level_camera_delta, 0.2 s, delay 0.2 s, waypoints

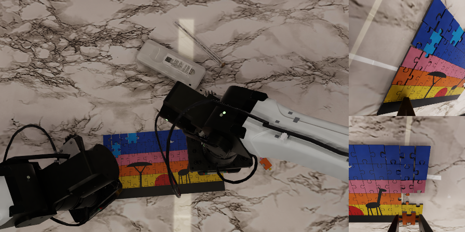R 84 819 189, -2 100 -1, 100 2 9, 23. L -88 843 148, 44 88 19, 72 -47 51, 0. Camera 859, 2 95 32, 100 -2 0

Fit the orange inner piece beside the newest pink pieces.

R497512504503502501498 L494506498498500503500
